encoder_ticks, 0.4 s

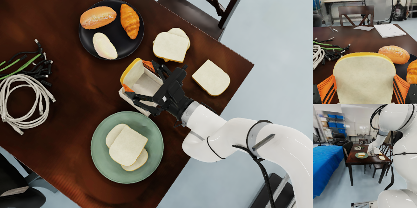R joints -4 -36 -65 -2 51 2, 881 -52 149, 98 -4 -17, -4 -100 0, 97. Camera 558 249 1429, 15 -20 -97, -81 -58 0
2000,1638,1312,2020,2628,2073,97

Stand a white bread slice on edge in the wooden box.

1999,1588,1306,2021,2674,2071,95
